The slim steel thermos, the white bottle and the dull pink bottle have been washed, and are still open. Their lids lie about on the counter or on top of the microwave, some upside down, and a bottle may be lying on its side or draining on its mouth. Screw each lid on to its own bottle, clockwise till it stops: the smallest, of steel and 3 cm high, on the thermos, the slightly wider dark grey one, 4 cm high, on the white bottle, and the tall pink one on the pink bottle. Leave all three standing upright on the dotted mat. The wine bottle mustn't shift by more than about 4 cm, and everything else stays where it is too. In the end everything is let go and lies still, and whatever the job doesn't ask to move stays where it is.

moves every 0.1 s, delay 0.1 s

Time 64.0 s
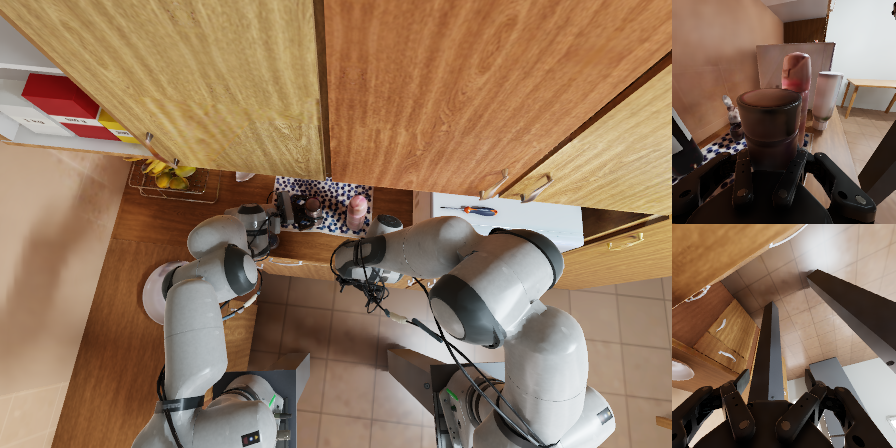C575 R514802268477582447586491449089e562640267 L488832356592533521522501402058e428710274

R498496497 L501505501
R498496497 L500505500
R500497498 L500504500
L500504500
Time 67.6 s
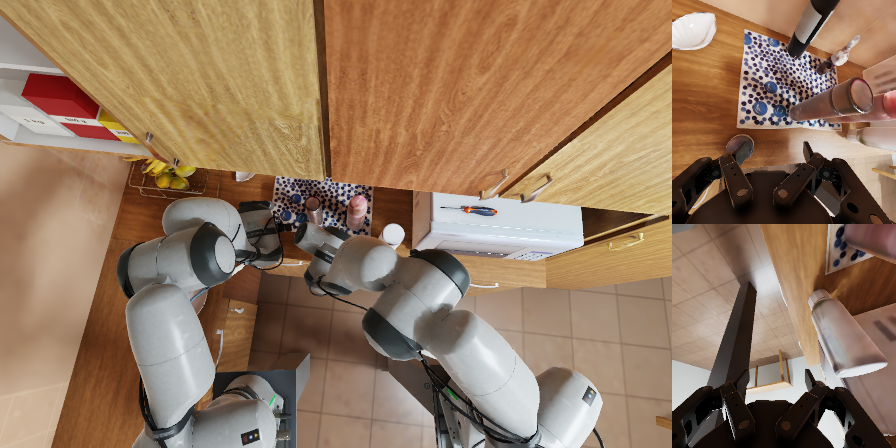C575 R537814295569570480539487591089e537667260 L449827338537589528593464492089e426668278

R503516527498466489500e483529486 L480514490485497509500
R503517529498466488500 L482517491486500511500
R503517529499466487500 L483523493489503513500
R502518527499465486500 L481526494491505514500
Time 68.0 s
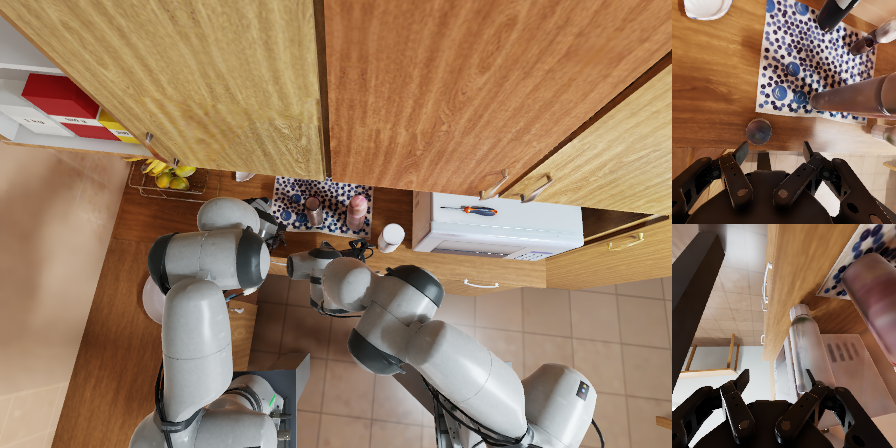C575 R539821307581555522480490598089e528679252 L440834333522597508598478502089e443670279

R504515524499470487500 L485524496495505513500
R505513520500476490500 L489519497497505512500
R503508514500485493500 L493512498498504509500
R502506508500490496500 L494508498499502506500
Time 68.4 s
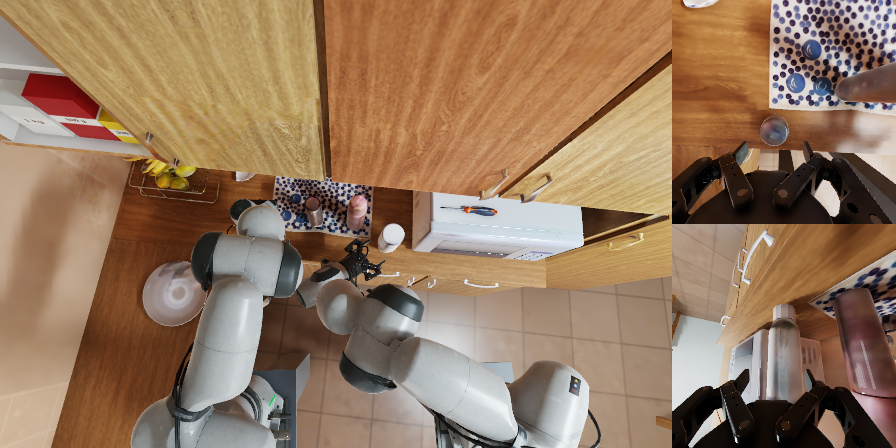C575 R540826316575542552444498583089e523688245 L435843332505600501600495495089e456680279

R500503504500495498500 L497503500
R500502502 L497500500
R501502501
R500502501
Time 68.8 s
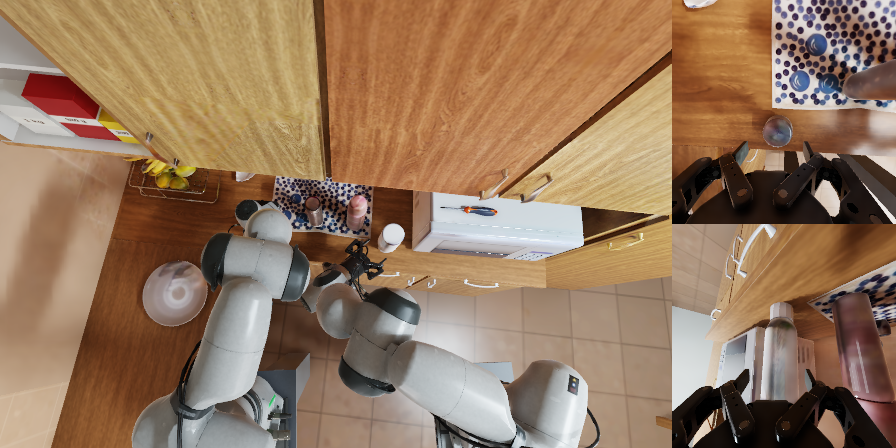C575 R541827318572539558437501577089e522690243 L434845332500600500600500493089e460683278

R500502501
hold
hold
hold
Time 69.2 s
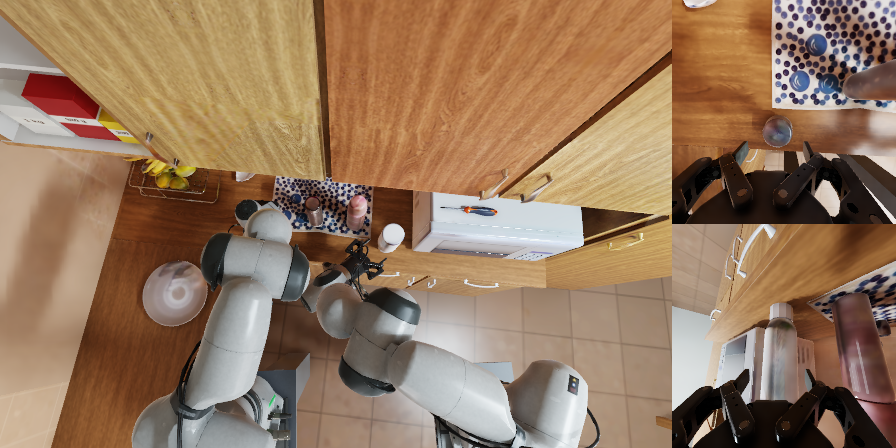C575 R541827318571539558437500577089e522691243 L434845332500600500600500493089e460683278

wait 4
R503502502 L500505500
R505503505 L500509500
R512506511 L499518501
R516508514 L499524502
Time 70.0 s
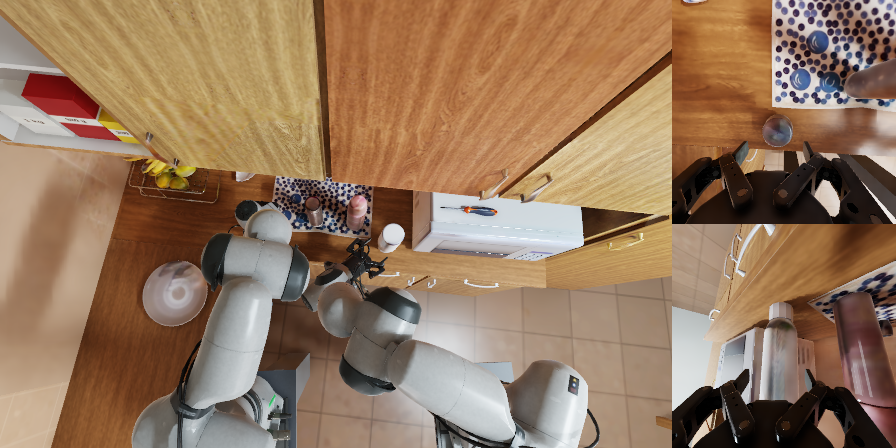C575 R542828319571539558437500577089e523692244 L433847331500600500600500494089e460685278

R519511516 L499527503
R518511516 L500526503
R516510515 L501523503
R516509513 L501522502
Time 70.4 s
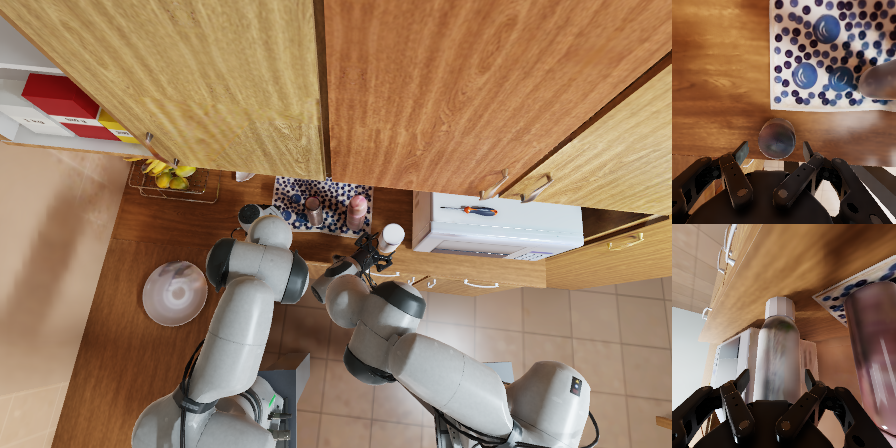C575 R550832325571539558437500577089e526695247 L433856331500600500600500494089e459694278

R511507509e509505511 L500516502
R507504506e507503510 L499511502e492510499
R502501503500501500460 L500504502500500500460e492503501
R500499501500501500460 L500502502500500500460
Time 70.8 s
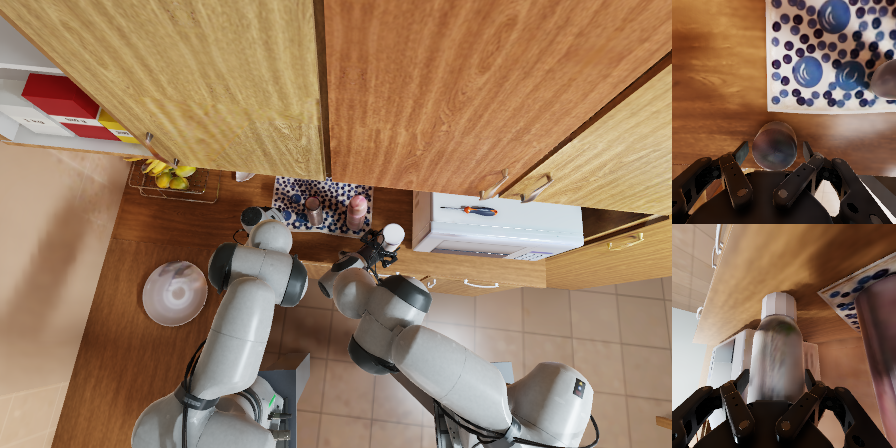C575 R555835330571539558437500577088e529698251 L433863331500600500600500494088e457701277

R498500498500500500460 L500501501500500500460
R500500498500500500460 L502500500500500500460
R500500498500500500460 L501500500500500500460
R500500498500500500460 L501501500500500500460
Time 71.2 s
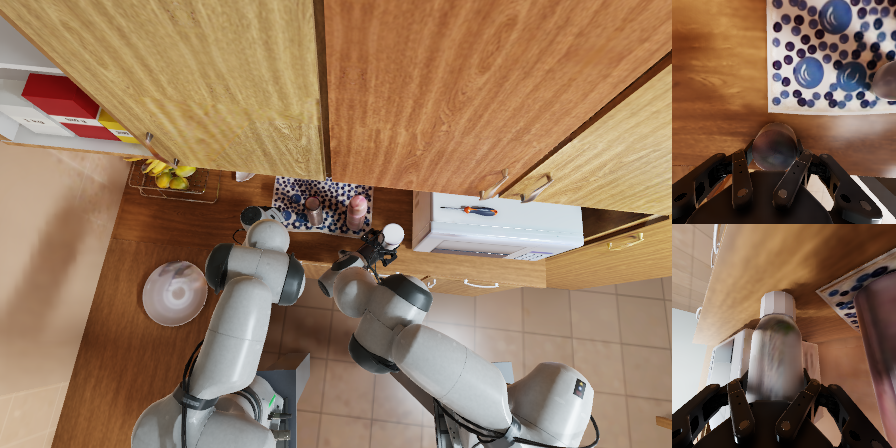C575 R555835330571539558437500577079e529698251 L433863332500600499600500494068e456701277

L501501500500500500460
hold
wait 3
R500496498 L500496499
R500491497 L500491498
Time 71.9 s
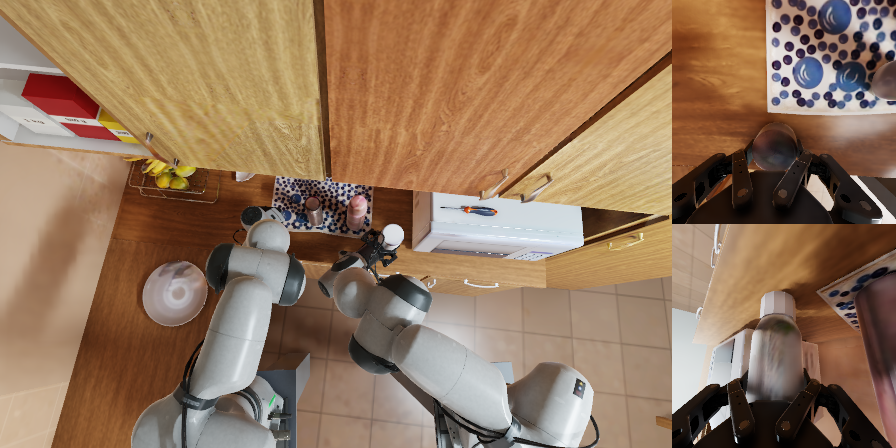C575 R555835330571539558437500577079e529697251 L433863332500600499600500494068e456700277

R498482496502499504490 L501479494499495498490
R496476496505498508490 L503470491499491496490
R494473494508497514490 L508460486497484494490
R493474492511496519490 L511456484495479493490
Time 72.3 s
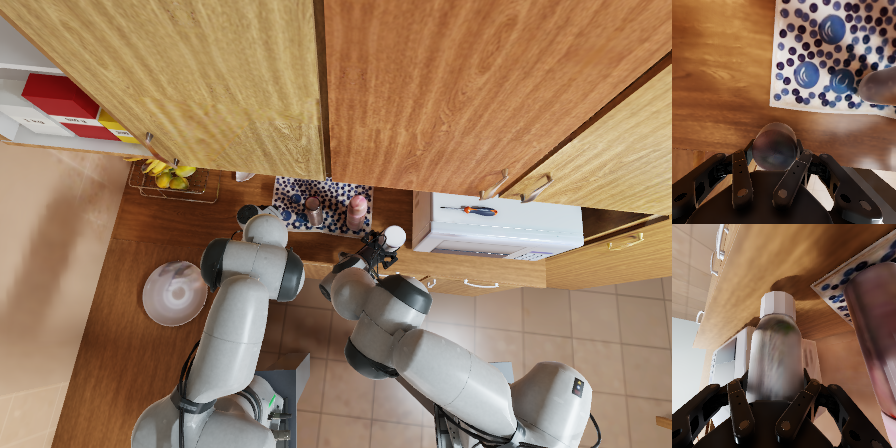C575 R554830328568542560437494577079e527690250 L434857330503600499600497501068e456693278

R489479491512495523490 L517454482494476492490
R488483491513495525490e489474479 L520455482493474491490e492450498
R486489492513495525490 L522459482493474491490e492455495
R485492493513496525490 L522460484492475492490
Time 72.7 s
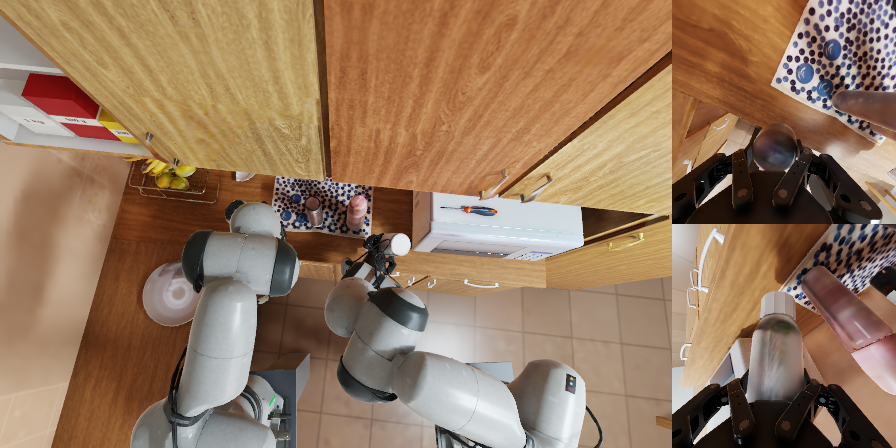C575 R548822322547552572443456569079e521676241 L443837323518598493589486543068e455671278

R483494492514496525490 L524460484491475493490
R481494491515496526490 L526460483490475494490
R480495489516497528490 L527456483489474495490
R479495488516498530490e493506482 L528454483487473495490
